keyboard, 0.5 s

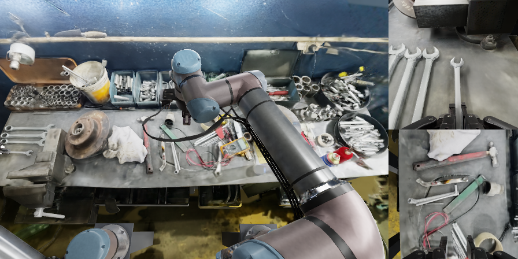R -14 700 402, 0 100 0, 0 0 100, 30. L -905 948 348, 66 76 -1, -1 0 -100, 10. Camera 973, 2 89 45, 100 -2 0

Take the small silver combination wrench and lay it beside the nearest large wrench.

L> x9
